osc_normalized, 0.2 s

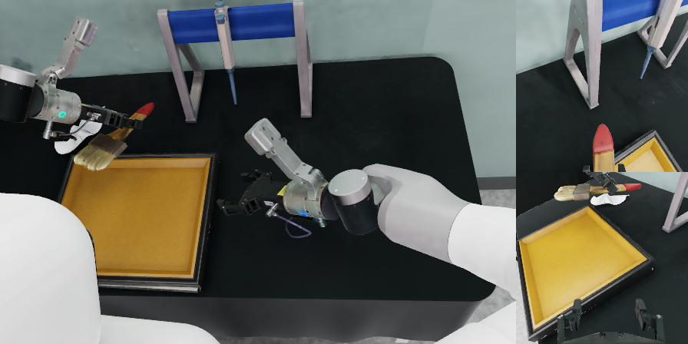R 398 -28 139, 31 83 -46, 86 -45 -23, 68. L 543 211 165, 42 -36 -83, -44 -88 16, 36. Camera 11 -208 875, 50 17 -85, 9 -99 -14

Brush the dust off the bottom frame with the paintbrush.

[0.000, 0.000, 0.000, 0.000, 0.000, 0.000, -0.99, -0.101, -0.044, 0.016, -0.010, -0.031, 0.008, 1.00]
